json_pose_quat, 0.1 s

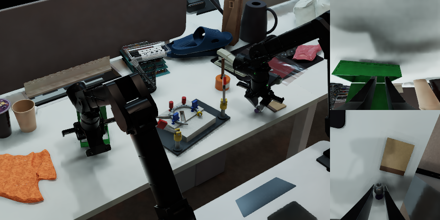R 318 -269 16, 6 -22 -97, -96 -27 0, 20. L 516 300 17, 45 -9 -89, 19 98 0, 18. Camera -506 682 918, 67 -44 -60, -56 -83 0
{"right": {"position": [0.318, -0.269, 0.016], "rotation": [0.069, 0.792, -0.600, 0.090], "gripper": 0.020}, "left": {"position": [0.516, 0.300, 0.017], "rotation": [0.232, 0.091, 0.968, -0.024], "gripper": 0.018}}

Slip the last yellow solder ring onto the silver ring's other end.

{"right": {"gripper": 0.011}, "left": {"position": [0.516, 0.301, 0.017], "rotation": [0.231, 0.091, 0.968, -0.022], "gripper": 0.009}}
